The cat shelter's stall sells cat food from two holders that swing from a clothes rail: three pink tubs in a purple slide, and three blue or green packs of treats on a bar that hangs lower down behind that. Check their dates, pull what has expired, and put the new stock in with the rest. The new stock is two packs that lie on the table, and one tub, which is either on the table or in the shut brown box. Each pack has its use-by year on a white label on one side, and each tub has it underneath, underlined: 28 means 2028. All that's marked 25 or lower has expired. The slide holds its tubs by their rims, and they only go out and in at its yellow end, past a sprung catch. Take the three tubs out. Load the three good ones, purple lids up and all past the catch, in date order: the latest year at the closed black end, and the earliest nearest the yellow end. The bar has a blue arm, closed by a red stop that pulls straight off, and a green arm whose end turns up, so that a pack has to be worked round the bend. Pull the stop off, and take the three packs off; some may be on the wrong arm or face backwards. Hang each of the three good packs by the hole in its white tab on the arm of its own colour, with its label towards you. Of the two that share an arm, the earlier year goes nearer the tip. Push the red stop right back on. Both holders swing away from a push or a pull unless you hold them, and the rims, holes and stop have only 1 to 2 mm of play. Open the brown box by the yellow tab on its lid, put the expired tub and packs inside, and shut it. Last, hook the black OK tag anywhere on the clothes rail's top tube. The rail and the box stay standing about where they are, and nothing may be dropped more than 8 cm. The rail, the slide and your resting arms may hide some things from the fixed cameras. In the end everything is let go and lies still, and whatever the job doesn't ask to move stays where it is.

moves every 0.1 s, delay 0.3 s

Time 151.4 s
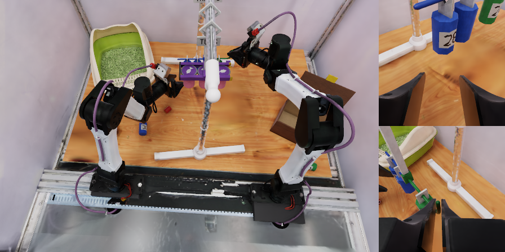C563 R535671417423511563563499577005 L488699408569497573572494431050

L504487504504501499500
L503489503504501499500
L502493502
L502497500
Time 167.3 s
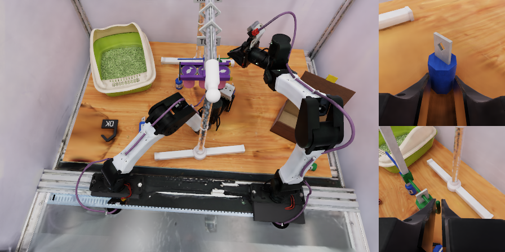C563 R535671417423511563563499577005 L547728410555504583584499445031

hold
R498498502501501501496 L500501500499500500524
R496496503502501502496 L500501499499500500524
R491497504503501505496 L500501499499500500521
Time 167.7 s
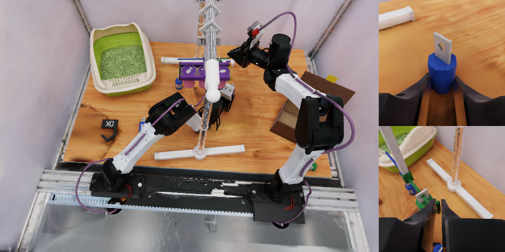C563 R535671417423511563563499577005 L546728410554504584584500446031

R486497505503501507496 L500501499
R483500506503501507496 L500501500
R483504507502501507496
R485506507502500505496 L497496496
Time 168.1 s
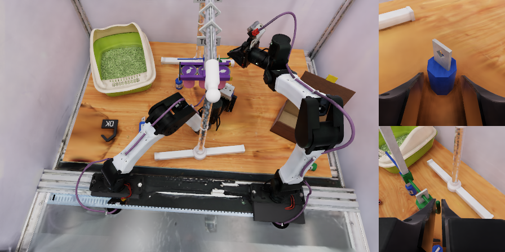C563 R534671417423510563564500577005 L546728410554504584584500446054

R488506506502500504496 L494491492501500499500
R491505505501500502526 L487481481
R493505505501500502526 L482469472
R493505505501500501522 L486466473501501500500
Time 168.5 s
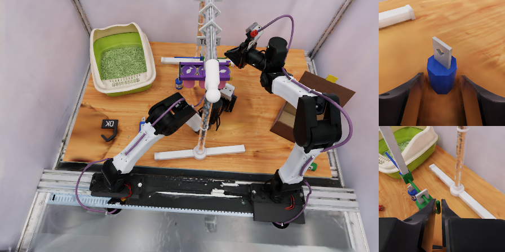C563 R532672418423506563564502577005 L546729409554506584584500446054

R493506504 L495465477502502499500
R493507503 L500468491505506503500
R493507502 L497478499506510509500
R501508495501498499500 L487484510508514517500
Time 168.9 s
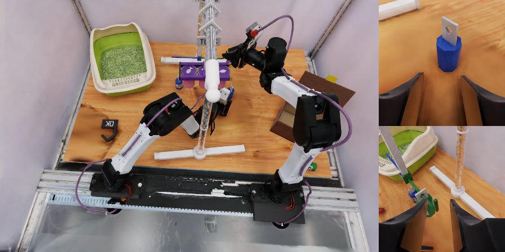C563 R532671418423505564564504577030 L540726402554509584584501445054

R510509487501498498500 L479486517510518522500
R532513482500503492500 L470482523512520523494
R550511480500507487500 L468479522513522523494
R573505483501514479500 L470477515514524522493
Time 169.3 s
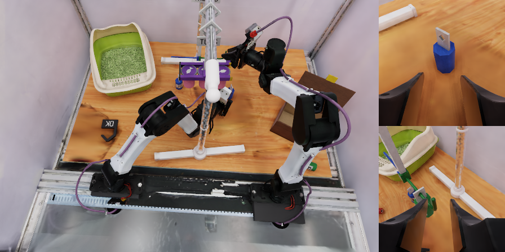C563 R531675417423506564564505576030 L537724403560512579578512439054

R584506485500518472500 L472478510514525521500
R587516480496518466507 L471479505514525520500
R587528473491518463507 L470479503514526519500
R586535460486515461508 L468478500515526517495
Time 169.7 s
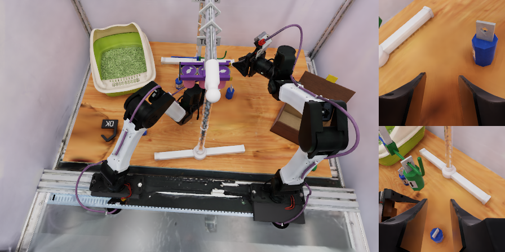C563 R550677413433517573573497568030 L524721412568518571564533431046

R584536450483513461500 L468477498515526515495
R579532437480509461506 L467476493516526513494
R575530428478506461500 L468476489516527512500
R568528418474502463506 L468475485516527510500
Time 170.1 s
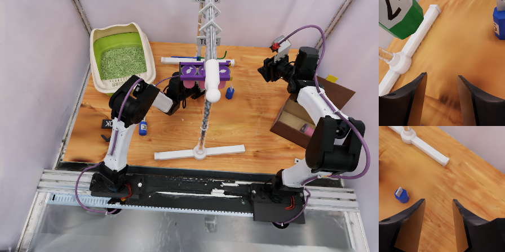C563 R572681407455537581581479554038 L513717416575523562546548426043

R562527410471499464500 L468473483517527508500
R553524402468495467505 L468472478517526506495
R545522395466492470500 L468473474517526504495
R535518391464489473505 L469472471517525502494
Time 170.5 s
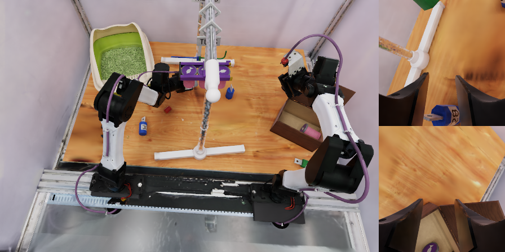C563 R598686386485565575576459551045 L498711418584524549524564427039

R528515389462487476500 L469470469518525501500
R523517397462485479505 L471471470517522500500
R521521405462485481500 L473472471515519499500
R518539422461483484500 L481478478512513499500
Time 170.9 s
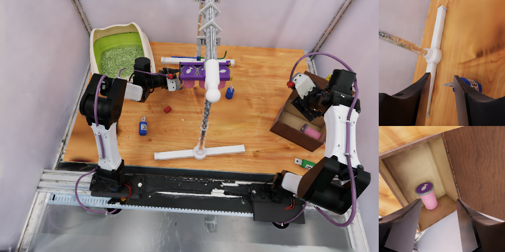C563 R612688359504584555562455564051 L485704415590521538510575435032

R517554436461482486500 L488484484509509499500
R511563448462482490500 L495486497510502501500
R508562455465484494500 L498485508513497502500
R505544468475488497500 L499479520519491502500
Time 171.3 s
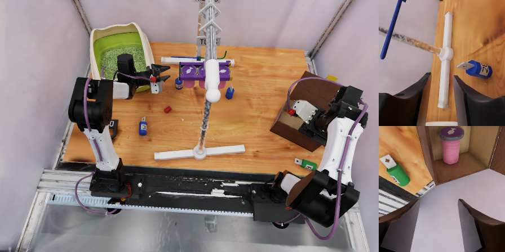C563 R618696336516595526548469582053 L476697412593516532504584445032

R502528479484491499500 L499475530524486503500
R500512488491493500500 L500472534526483502500
R498506491494495501500 L502473534525482501500
R497504492494496501500 L502472531524482499500
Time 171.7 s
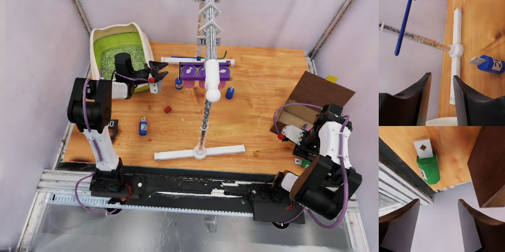C563 R619713325517599500539494592053 L475692417590513541506591458032

R496504492494497502500 L501467529524482497500
R496504491495497502500 L502470522521486497500
R496503491495497502500 L503474517517490497500
R496503491495497502500 L506483507511497499500
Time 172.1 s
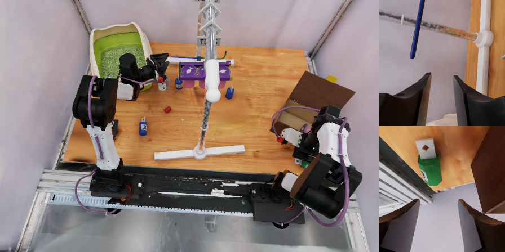C563 R620713325518598499537494593053 L476688426583505556509597478032

R496502493495497502500 L510489500507502501500
R497501494496498502500 L518493491505509505500
R497501494497499502500 L525495484505514508500
R498501495 L529494478505518509500
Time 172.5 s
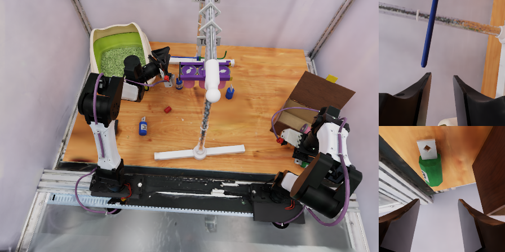C563 R620714324518598499536495593053 L477684429579498561512599489032

R498500497 L531490473506521509500
L530483470507521508500
L529479469508521508500
L526476472508519506500
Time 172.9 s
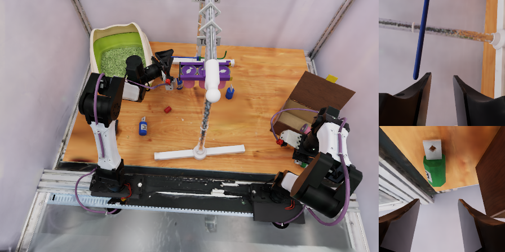C563 R619714323517598496534498594053 L482687425585503553504599489032

L523474475509516504500
L518474482509512502500
L514473486509509500500
L511472489509508500500
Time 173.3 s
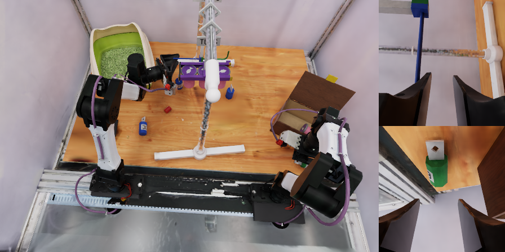C563 R619714323517599496534498594053 L487686420591507541497599490032

L510472491509507499500
L509472491509506499500
L509471492509506499500
L508472493509505499500
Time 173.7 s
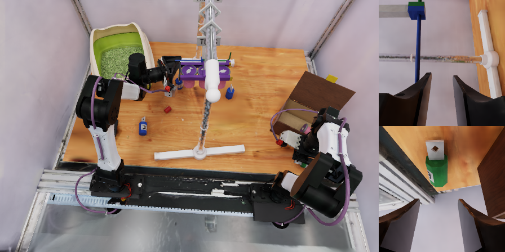C563 R619714323517599496534498594053 L489687417592509537495599490032

L507474495509504499500
L507474496510504499500
L506474498510503498500
L504477499509502498500
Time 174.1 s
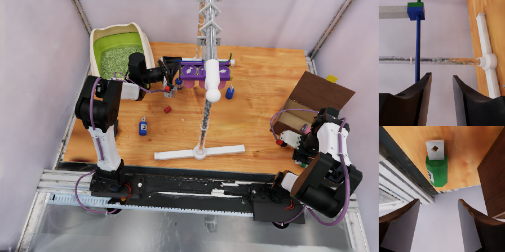C563 R619714323517599496534498594053 L489687416593510535494599489031

L502481500508501498500
L501490500505501499500
L500502500
L499514501495499501500
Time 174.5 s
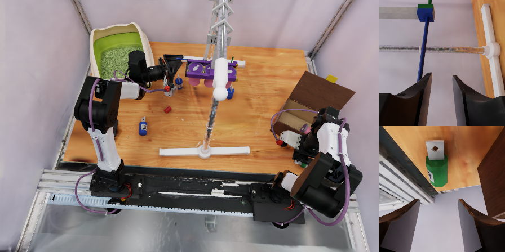C563 R619714323517599496534498594053 L491681416594507533495600495031

L498521502492498501500
L497523502491498501500
L497523502491498501500
L497522502492498501500
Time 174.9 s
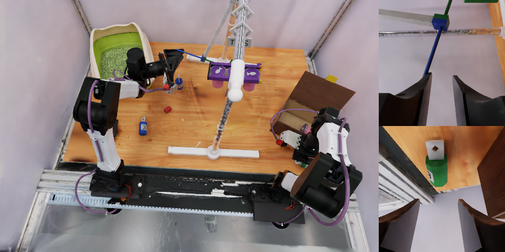C563 R619714323517599496534498594053 L492674415595501531497600506031

L497522502492498501500
L497521502492498501500
L497520502492498501500
L496518504493498501500
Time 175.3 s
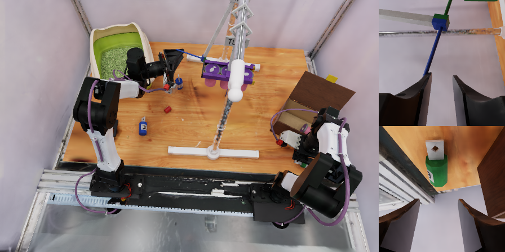C563 R619714323517599496534498594053 L492674415595501531497600506031

L496515504494498501500
L497512504495498501500
L497507503496498501500
L497503502
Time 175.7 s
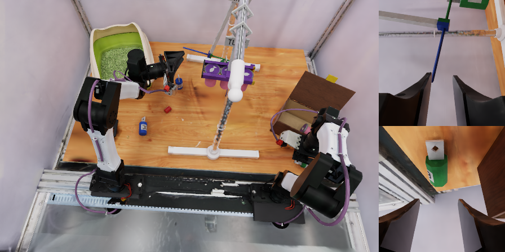C563 R619714323517599496534498594053 L492677415595503531496600502031

L498501501
L499498501
L500497500
L500497500
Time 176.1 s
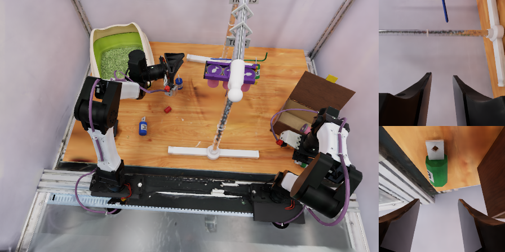C563 R619714323517599496534498594053 L492680415595505532495600498031

L500497500
L500496500
L500496500
L500497499
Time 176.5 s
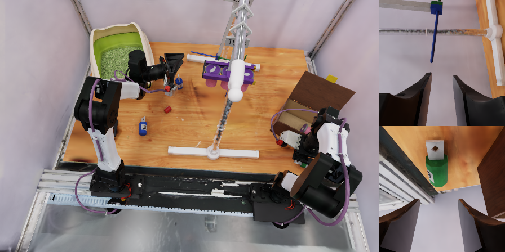C563 R619714323517599496534498594053 L492680415595506532495600497031

L500497499
L500497500
L500497500
L500497500
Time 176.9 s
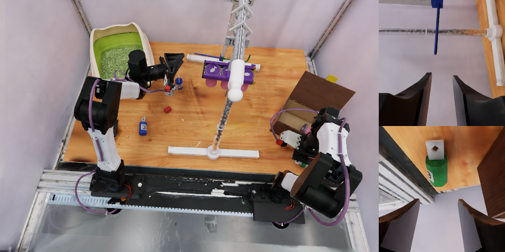C563 R619714323517599496534498594053 L492680415595506532495600497031

L500497500
L500497500
L500497500
L500497500
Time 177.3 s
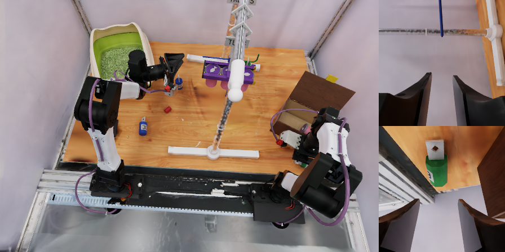C563 R619714323517599496534498594053 L492680415595506532495600497031

L500497500
L500497500
L500497500
L500497500
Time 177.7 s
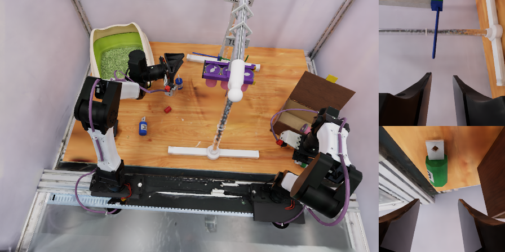C563 R619714323517599496534498594053 L492680415595506532495600497031

L500497500
L500497500
L500497500
L500498500
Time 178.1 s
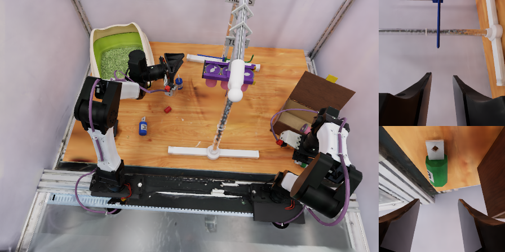C563 R619714323517599496534498594053 L492680415595506532495600497031

L500498500
hold
hold
hold
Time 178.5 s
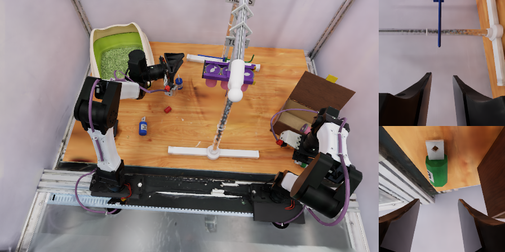C563 R619714323517599496534498594053 L492680415595505532495600498031

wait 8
R504505504502500499500
R508511507503499498500
R510522506503499498500
R510533503502499498500
R508536499
R506532499500498500500
R504523499499498500500
R502518499498498501500
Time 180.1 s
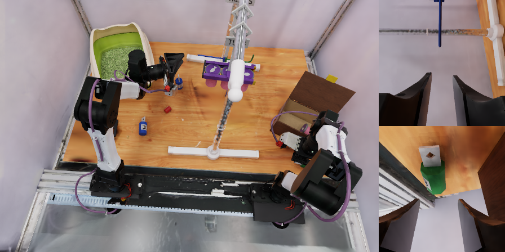C563 R620720323518598497536496593053 L492680415595505532495600498031

R501512499498497501500
R500508498499497501500
R500505498
R499505498
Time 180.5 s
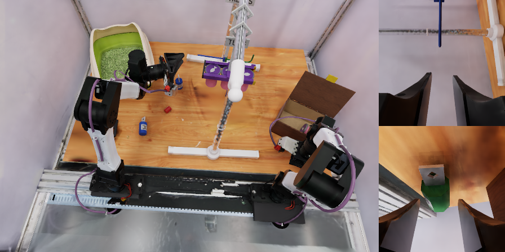C563 R621727322517598496537498593053 L492680415595505532495600498031

R499504498
R499504499
R499503499
R499502499
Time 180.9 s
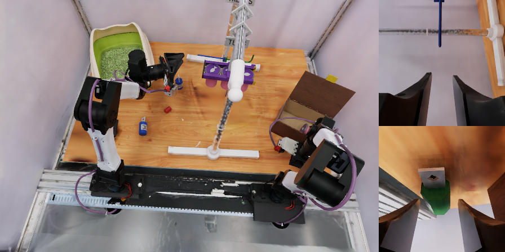C563 R622728321517598496537498593053 L492680415595505532495600498031

R499502500
R499502499
hold
hold
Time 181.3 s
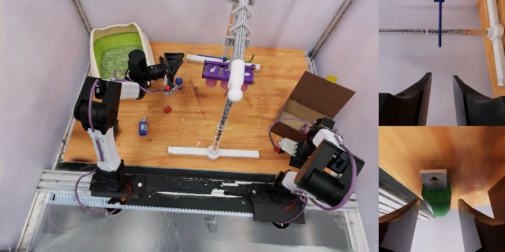C563 R621728321517598496535498594053 L492680415595505532495600498031

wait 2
R500500500499501500463
R500500500499501500463
R500499500500501500473
R500499501500501499486
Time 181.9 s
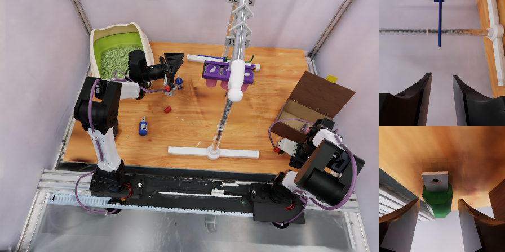C563 R621729321516599495534499594043 L492680415595505532495600498031

R500499501500501499486
R500499501500500499486
R495493494498502502490
R490488488496504505490
R473476491498509511490
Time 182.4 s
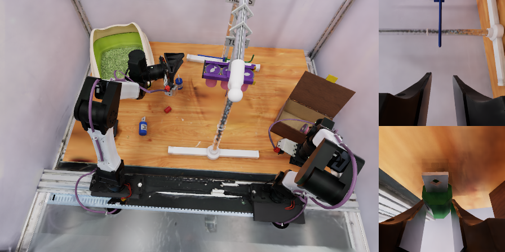C563 R621729321516599495535499594031 L492680415595505532495600498031

R459464496501515516490
R440455511507520523490
R424453517510523529490
R424449529516523533490
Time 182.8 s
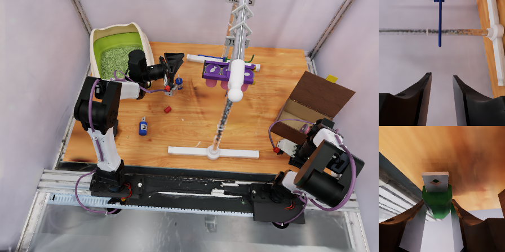C563 R617725319510599493540503592031 L492680415595505532495600498031

R431444540522523534490
R446434552528522533490
R455426561533519531490
R469434570531515525490
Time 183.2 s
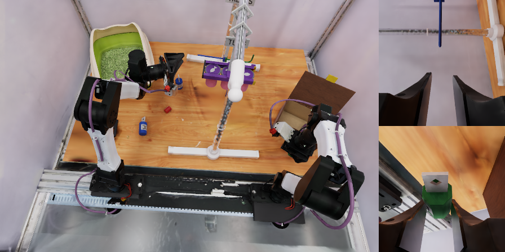C563 R600711329487599509555500583031 L492680415595505532495600498031

R479445578528512520490
R488470590522509514490
R494488602519507510490
R492501607517506508490
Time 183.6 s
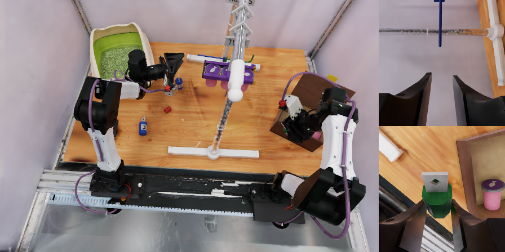C563 R592694346471587540570492570031 L492680415595505532495600498031

R489504610518506508490
R482506609519506508490
R477507609520506509490
R471508609522506511490
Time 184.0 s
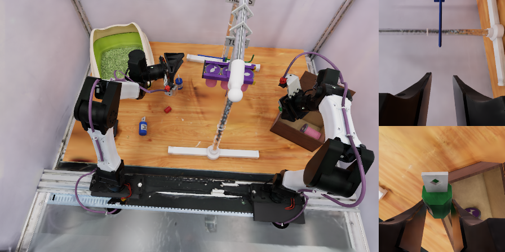C563 R590700371466582545575495565031 L492680415595505532495600498031

R468508609523506512490
R469497613530508515490
R471486617536509518490
R474472615542510521490
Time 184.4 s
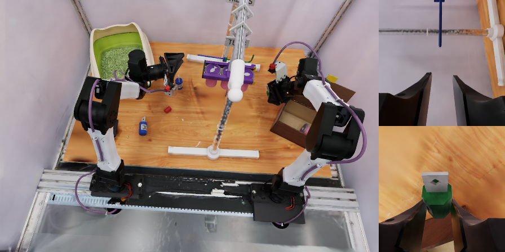C563 R583713396463577552580497561031 L492680415595505532495600498031

R476462611546509524490
R475458597546506525490
R474456583545504525490
R476467562538501520490
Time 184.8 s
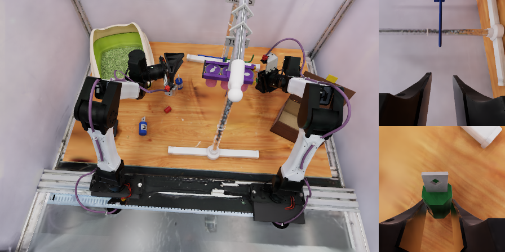C563 R577723423461558571587498550031 L492680415595505532495600498031

R478476546531499516490
R483484530523498509490
R488493519515497504490
R490497511509497501490
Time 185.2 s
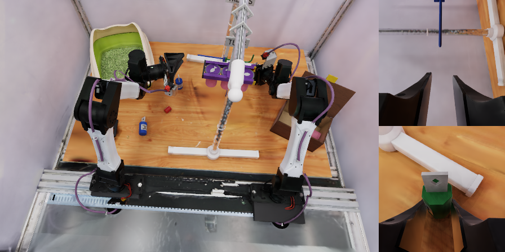C563 R573728441458530586590503544031 L492680415595505532495600498031

R491500507505498501490
R492500506503498501490
R493499505
R493499505
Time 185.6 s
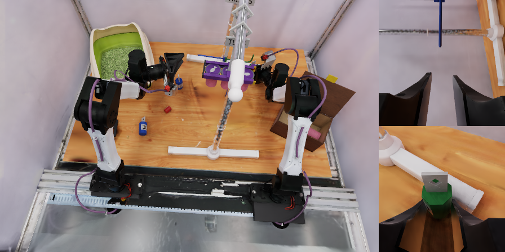C563 R572728444456520588590501544031 L492680415595505532495600498031

R493499505
R494499505
R494499504
R494499504
R495499502
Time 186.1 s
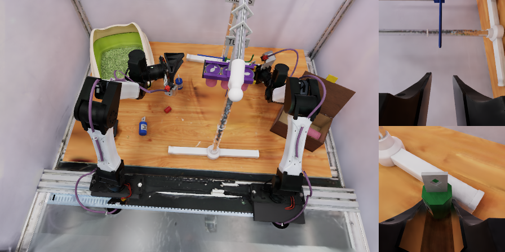C563 R571728445455519588589501545031 L492680415595505532495600498031

R496499502
R497499501
hold
hold
